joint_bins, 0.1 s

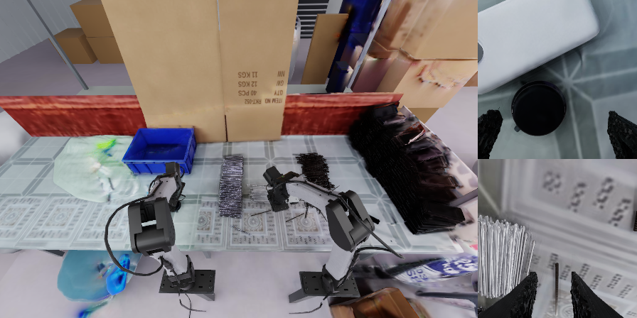R joints 32 104 72 -51 0 105, 300 -89 45, 10 6 -99, -96 -27 -11, 33. L joints 13 96 62 -40 -18 -66, 329 400 58, 18 35 -92, 97 -19 12, 94. Camera -113 57 877, 65 2 -76, 2 -100 -2

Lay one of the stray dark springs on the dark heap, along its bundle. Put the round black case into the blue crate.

130 132 129 129 128 130 87 128 131 127 129 128 128 255
